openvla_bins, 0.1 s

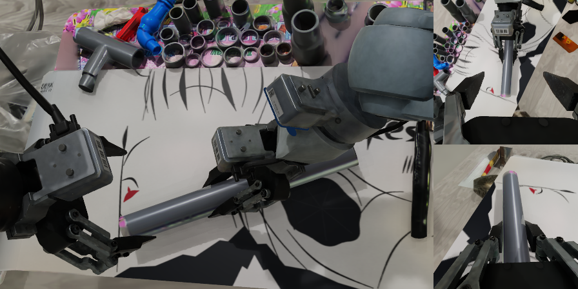R -7 69 710, -59 48 65, -27 -88 40, 34. L -77 48 554, 59 6 81, 36 88 -33, 89. Camera 705, -22 -35 -91

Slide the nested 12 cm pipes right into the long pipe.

129 129 131 128 128 128 0 126 128 127 128 128 128 226
